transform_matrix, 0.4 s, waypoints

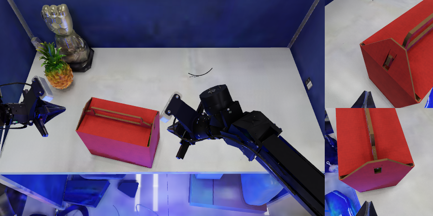R 297 -51 249, 34 65 -68, 88 -47 0, 0. L 392 264 234, 40 -71 -57, -87 -49 0, 0. Camera 4 -4 846, 52 -4 -85, -7 -100 0
right matrix: 0.324 0.881 0.344 0.297 0.597 -0.473 0.648 -0.051 0.734 -0.004 -0.679 0.249; gripper: 0.000
left matrix: 0.283 -0.870 0.405 0.392 -0.498 -0.494 -0.713 0.264 0.820 0.000 -0.573 0.234; gripper: 0.000

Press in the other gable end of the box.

right matrix: 0.297 0.885 0.358 0.298 0.576 -0.465 0.672 -0.044 0.762 0.006 -0.648 0.243
left matrix: 0.284 -0.869 0.405 0.392 -0.498 -0.495 -0.712 0.264 0.819 0.001 -0.574 0.234
